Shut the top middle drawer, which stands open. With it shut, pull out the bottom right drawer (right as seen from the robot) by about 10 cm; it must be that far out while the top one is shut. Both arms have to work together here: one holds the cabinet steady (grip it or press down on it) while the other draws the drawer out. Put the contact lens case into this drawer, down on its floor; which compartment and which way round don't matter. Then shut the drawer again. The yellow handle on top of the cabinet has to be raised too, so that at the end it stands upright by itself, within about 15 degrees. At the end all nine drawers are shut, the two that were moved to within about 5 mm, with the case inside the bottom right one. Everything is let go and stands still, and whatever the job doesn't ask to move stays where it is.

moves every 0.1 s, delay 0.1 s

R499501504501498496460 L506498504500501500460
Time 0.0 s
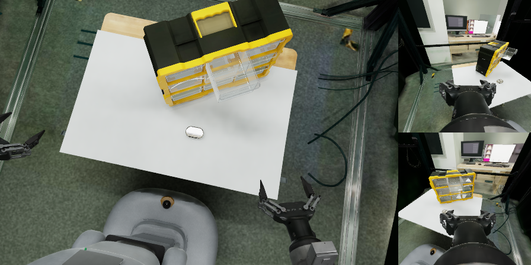C579 R555685257494559581600498509102e523644116 L392682293539555574589499454102e360637148

R497502509503496493460 L512495507500502500460
R494503515505493489460 L520490511500503500460e477500518
R494504518506491486460e522494500 L525488514500504501460e471498525
R492505519506490486467e524495501 L528488514500505501460
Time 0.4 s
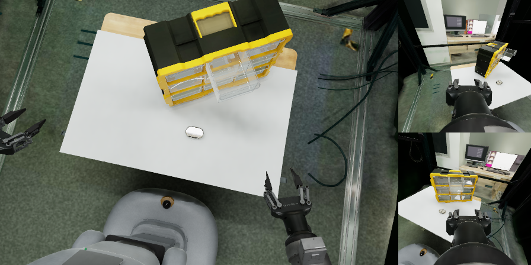C579 R554685263496553585597481517047e526644117 L398679297541556572587500451047e354638155

R491508517505490485481 L529488515500504500461
R492506519505491485494 L529487516500504500476e464494539
R491505520505491486500 L530486516500505500490e450475548
R492504520506490486500 L528490514499505502500
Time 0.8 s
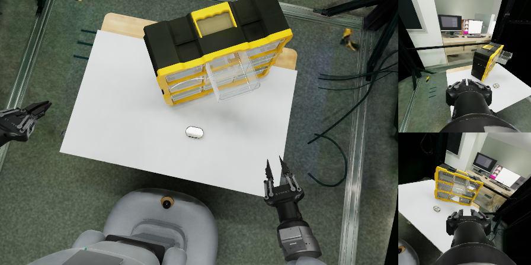C579 R552688270496548588586458527029e534644119 L410674304545556570584499446006e341637170

R492505519506490485500 L527490514499505501500
R493506519506491485500 L528489515500505501500e471481554
R492505520506491486500 L527491516500504501500e476481556
R493506520506491485500 L527493515500504501500
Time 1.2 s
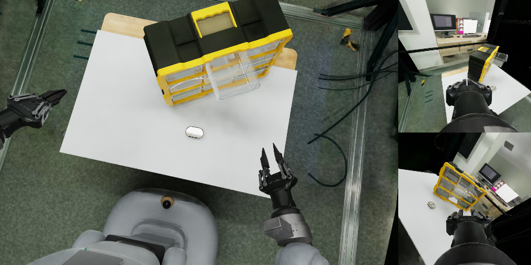C579 R549690278493541591570437533029e541646123 L422670311549557566581500441006e328628193

R493505520506490485500 L526493516500504501500
R492506519505490486500 L527495517499504501500e486468562
R494505519506491485500 L526496518499504501500e485447570
R493505519506491485500 L524499518500504502500
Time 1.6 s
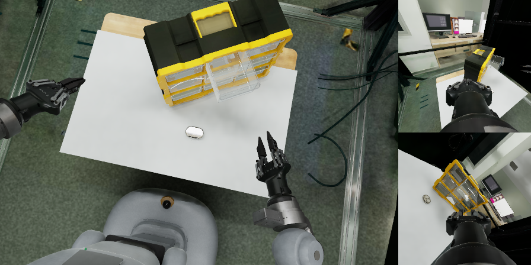C579 R547691286489534593548420535029e548649129 L434666317552558562577499436006e324622216

R493506519505491486500 L524500518500504502500
R493505520506490485500 L525501518499504502500e518540530
R493505520506490485500 L529500519499504500500
R493506520506491485500 L528500519500503500500
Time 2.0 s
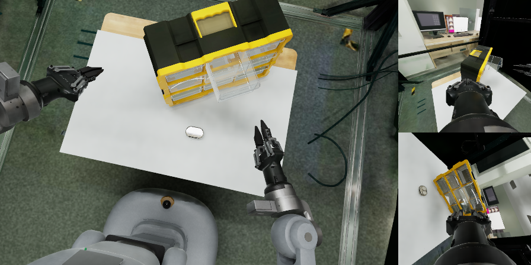C579 R544693294484529594524408533029e554653137 L445667324555560558573500431006e327621234

R492506522506491485500 L526502519500503501500e514499539
R490506527505491486500 L526505518499504501500e514494538
R489505533506491485500 L525506519499503501500
R488502535505493490500 L524506518499503501500
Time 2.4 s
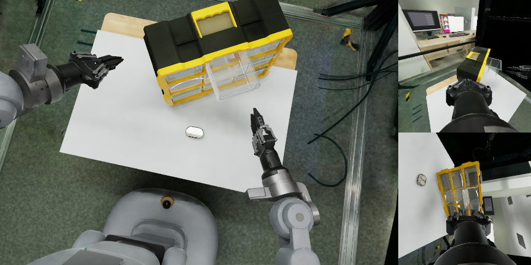C579 R541695306478525594497403525029e559657147 L457668331557561555569500428006e334625248

R488502534502496495500 L523506516499503501500
R491501526501498497500 L515505513
R490500526 L517505512500502500500
R489501531 L521506514500503501500e516496523
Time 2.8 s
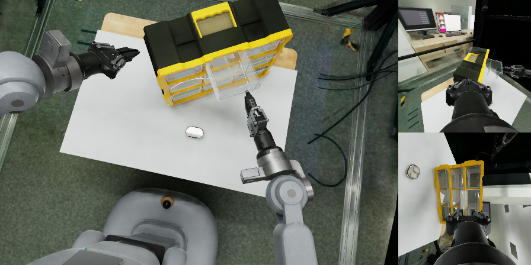C579 R537696317475525594492403524029e560663159 L465670336559561552566500425006e340625258

R491498524 L515505511e511491519
R492498522 L513503512499502500500
R492501523 L515505511
R491499523 L514504512500502501500
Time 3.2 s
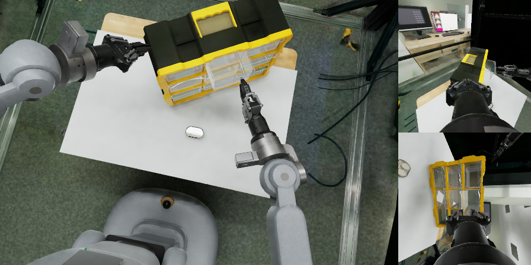C579 R533696327475525594492403523029e558668168 L473671341561562550563500423006e345623265

R494500515 L507503507e506486513
R496500512 L505501506e502482511
R496500512 L503502506
R496500511 L504503504
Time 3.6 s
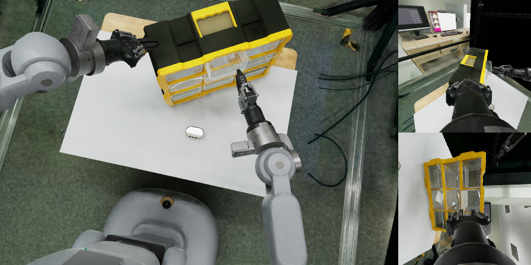C579 R531696333475525594492403523029e556670174 L476672343561563549562501422006e348620270

R496500509 L504502503499501500500e502487507
R497500508 L503500504e501482508
R497500507 L501500505
R497500507 L501502503
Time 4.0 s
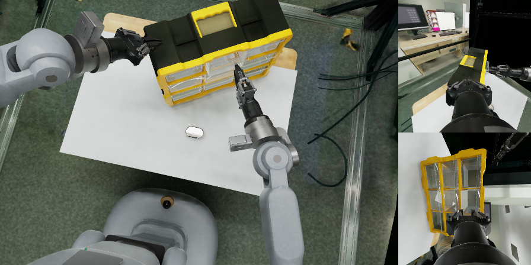C579 R530696336475525594492403523029e555671177 L478672344561563548561500421006e350616273

R497500507 L503502502e502487506
R498500506 L503500503e502483507
R498500503 L500500503
hold
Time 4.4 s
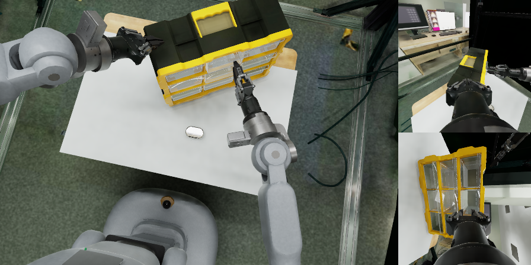C579 R529696338475525594492403523029e555672179 L479673344562563548561500421006e350613274

hold
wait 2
R499500502 L500507500
R499500503 L500513499
R499500504 L500516497
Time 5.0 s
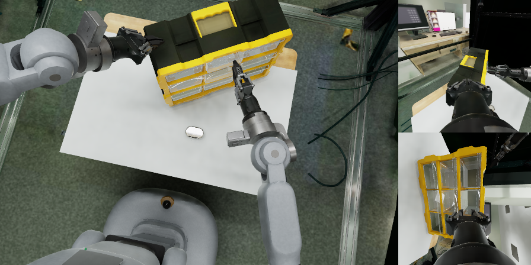C579 R529696339475525594492403523029e554672180 L479675345561563548562500421006e350613275

R499500503 L500513497e501493503
R499500502 L500510498e501490504
R500500502 L499508499
R500500502 L500506499
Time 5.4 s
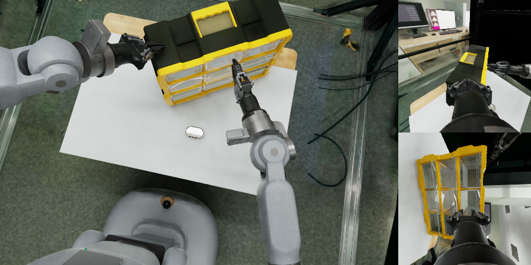C579 R529696340475525594492403523029e554672181 L479679344562562548562500421006e351612275

R499500504 L500506498
R498500505 L499505498
R497500506 L499505498e501490503
R498500503 L499505498e501490503
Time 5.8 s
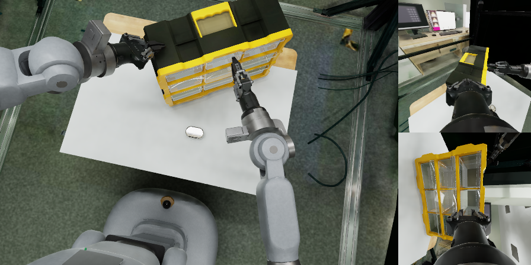C579 R529696341475525594492403523029e554672182 L479679344562562548562500421005e351611275

R498500501 L498505498
L498505498
L498505498
L498505498
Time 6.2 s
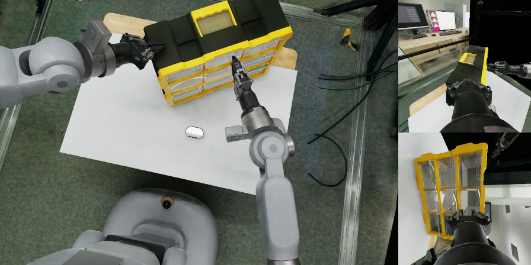C579 R528696342475525594492403524029e554672181 L479679344562562548561500421005e351610276

L498505498
L498505498
L498505498
R506502488502500501500 L498505498
R514505475504501501500 L498505498
R515509477 L498504498
R517517490503501500500 L498504498
R520522499506501501500 L498505498
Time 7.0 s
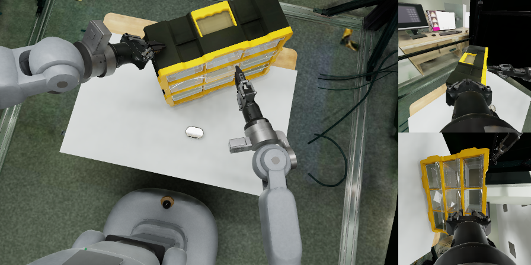C579 R532697335475517595493402516029e554671176 L479679344562562548561500421005e351610276

R527536499503502501500 L498505498
R518525499 L498504498
R517523502502502500500 L498504498
R518526505504502501500 L498505498
